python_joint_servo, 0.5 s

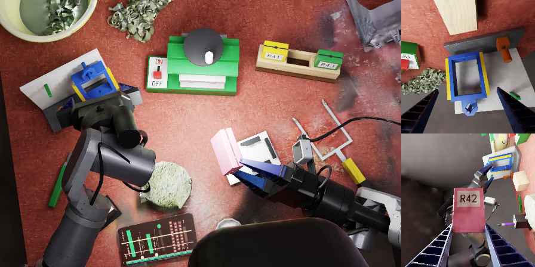R joints -19 -49 70 -79 -25 -65 22, 284 -58 168, 51 83 24, -11 34 -94, 54. L joints -22 20 -21 -110 -8 84 -131, 479 213 119, 61 19 -77, -22 97 7, 101. Camera 133 36 1120, 23 -3 -97, -12 -99 0
right.servo_j([-0.339, -0.852, 1.216, -1.382, -0.444, -1.141, 0.387])
right.gripper.move(0.054)
left.servo_j([-0.388, 0.342, -0.358, -1.927, -0.137, 1.468, -2.291])
left.gripper.move(0.101)

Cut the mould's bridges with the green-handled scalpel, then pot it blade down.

right.gripper.move(0.013)
left.servo_j([-0.182, 0.702, -0.433, -2.124, 0.022, 1.117, -1.990])
left.gripper.move(0.090)
